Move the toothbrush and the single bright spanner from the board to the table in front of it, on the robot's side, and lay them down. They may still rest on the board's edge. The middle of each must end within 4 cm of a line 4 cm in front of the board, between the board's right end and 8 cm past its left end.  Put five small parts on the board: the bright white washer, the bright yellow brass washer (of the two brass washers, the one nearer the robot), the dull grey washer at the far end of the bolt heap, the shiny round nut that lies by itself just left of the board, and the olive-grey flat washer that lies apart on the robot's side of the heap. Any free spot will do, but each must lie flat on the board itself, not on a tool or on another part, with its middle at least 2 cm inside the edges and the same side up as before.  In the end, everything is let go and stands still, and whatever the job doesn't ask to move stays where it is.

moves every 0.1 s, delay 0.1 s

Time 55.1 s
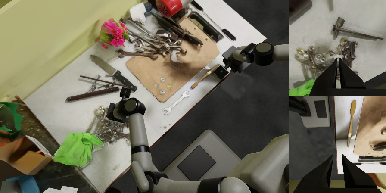C575 R592783356500600500435500576024e663689327 L475810308500600500597500475005e507729237

L501504501
L501503500
L501503498
L499503497
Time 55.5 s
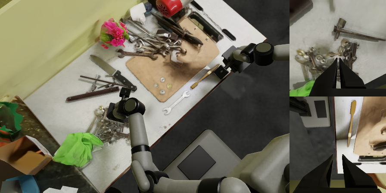C575 R592783356500600500435500576024e663689327 L474810308499600500597501475005e507729237

L497503495
L496503494
L496503494
L497503493
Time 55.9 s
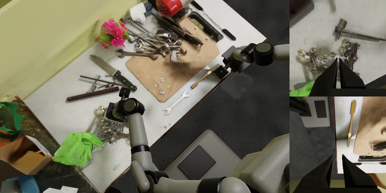C575 R592783356500600500435500576024e663689327 L474810309499600501597501474005e507729237

L498502493
L499497494
L499491495
L499488496
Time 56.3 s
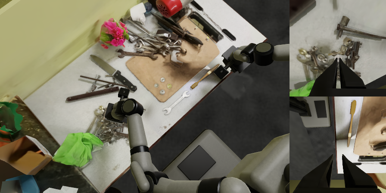C575 R592783356500600500435500576024e663689327 L473810308499600501597501475005e507729237

L501488498
L501491502500500499527
L501496502499500499527
L501500502499500499516
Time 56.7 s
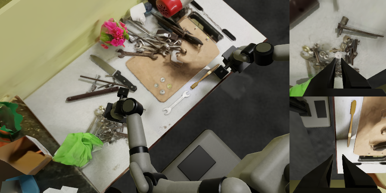C575 R592783356500600500435500576024e663689327 L472807308499600500597501475022e506727236

L502502502
L502502502
L502502501
hold
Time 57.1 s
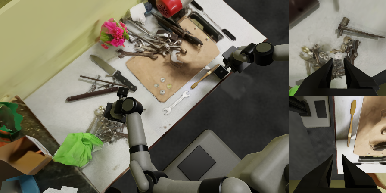C575 R592783356500600500435500576024e663689327 L473808308500600500597500475030e506727237

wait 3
L501500500
L501501499
L501504499
L501507500
L501509500
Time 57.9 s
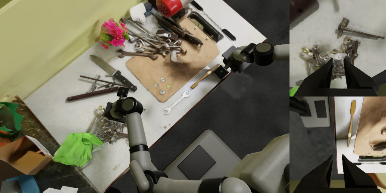C575 R592783356500600500435500576024e663689327 L473808308500600500597500475030e506727238

L502510500
L500506500
L499503500
hold
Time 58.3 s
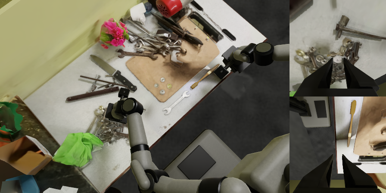C575 R592783356500600500435500576024e663689327 L473811308500600499597499474030e507729238

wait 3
L500500500500500500495
L500500500500500500495
L500500500500500500492
L500500500500500500492
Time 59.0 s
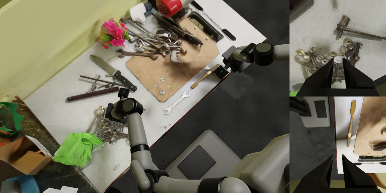C575 R592783356500600500435500576024e663689327 L473811308500600499597500475026e507729238

L500500500500500500492
L500500500500500500495
L500498500500500500506
L500495500
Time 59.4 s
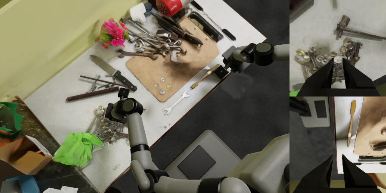C575 R592783356500600500435500576024e663689327 L473811308500600499597500475025e507729238

L500485500
L500477500
L499475499
L498477499
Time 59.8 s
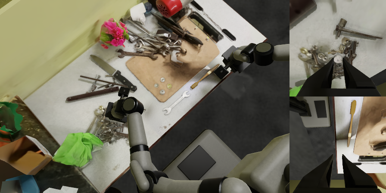C575 R592783356500600500435500576024e663689327 L473806308500600500597500475025e506727237

L509488504500502500500
L518495510500504500500
L535499522499508499500
L548498533500511500500
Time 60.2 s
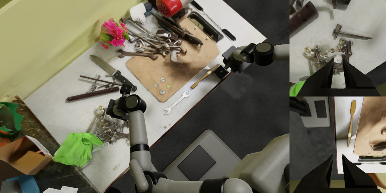C575 R592783356500600500435500576024e663689327 L477803310500600499596500471025e506725238

L556496543501513500500
L557495544501513500500
L557496543500513500500
L556496542500513500500
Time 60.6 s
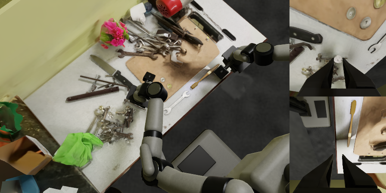C575 R592783356500600500435500576024e663689327 L499803326500600500589500455025e511726249

L558496541500514500500
L558496542500514500500
L557497541500514499500
L555497539500513499500
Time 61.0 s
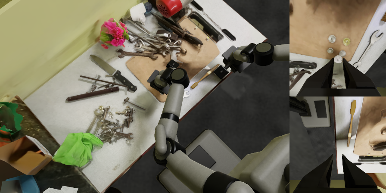C575 R592783356500600500435500576024e663689327 L521803341500600500580500440025e521725262

L543501529500510500500
L532505521500507500500
L516511510500504500500
L507516501
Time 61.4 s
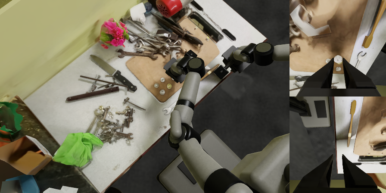C575 R592783356500600500435500576024e663689327 L536803352499600501572501430025e532724272

L500514498
L499511499
L501506501
L502504501
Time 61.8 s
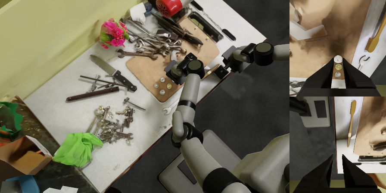C575 R592783356500600500435500576024e663689327 L536809352499600500571500430025e534727273

L501503501
hold
hold
hold
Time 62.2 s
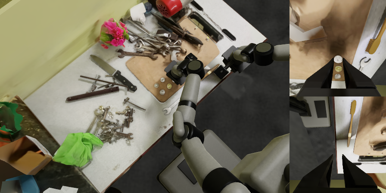C575 R592783356500600500435500576024e663689327 L536810352499600500571500430025e535727273

hold
hold
L500500500500500500514
L500500500500500500508
L500498500
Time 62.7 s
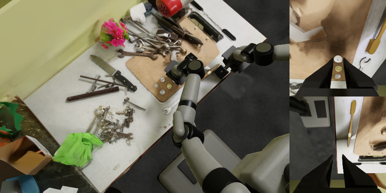C575 R592783356500600500435500576024e663689327 L536809352499600500571500430032e535727273

L500496500
L499488499
L500482499
L495479491
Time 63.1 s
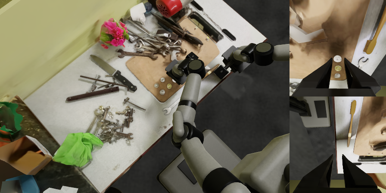C575 R592783356500600500435500576024e663689327 L537807352500600501571500430034e533727273

L493480484
L486484467
L480487455
L475488442
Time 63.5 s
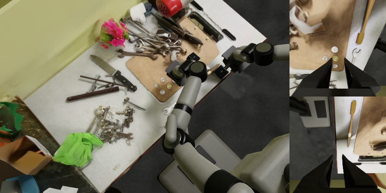C575 R592783356500600500435500576024e663689327 L536799346501600502570501429034e525724266

L473487435
L472486433
L472486434
L473486434
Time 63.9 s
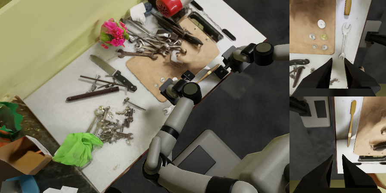C575 R592783356500600500435500576024e663689327 L528793323501600501570500429034e510720246

L474485433
L476485434
L476486435
L481489447
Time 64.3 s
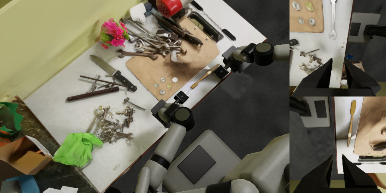C575 R592783356500600500435500576024e663689327 L519786299500600501571501429034e502712224

L484492456
L492495475
L496498485e501484489
L500499495e501489498
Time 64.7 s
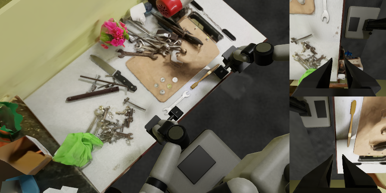C575 R592783356500600500435500576024e663689327 L514783285500600500571500430034e501705209

L498498497
L498499497
L498499497
L499499498
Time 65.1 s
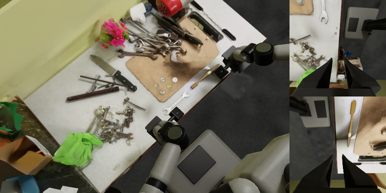C575 R592783356500600500435500576024e663689327 L515783284500600500571500430034e501703209

L499499498
L499499498
L499500498
L499500498
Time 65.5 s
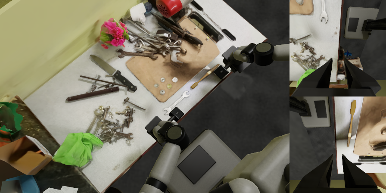C575 R592783356500600500435500576024e663689327 L515783284500600500571500430034e501703209

L499499498
L499499498
L500500498
L500500498
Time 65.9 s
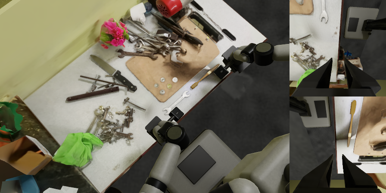C575 R592783356500600500435500576024e663689327 L515783284500600500571500430034e501703209

L499499498
L499499498
L499500498
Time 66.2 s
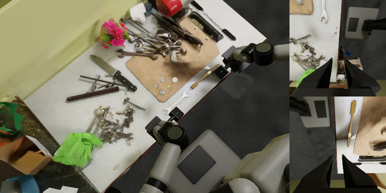C575 R592783356500600500435500576024e663689327 L515783284500600500571500430034e501703209

L500500498
L499500498
L499499498
L499499498
L500500498
L500500498
L499499498
L499499498
done
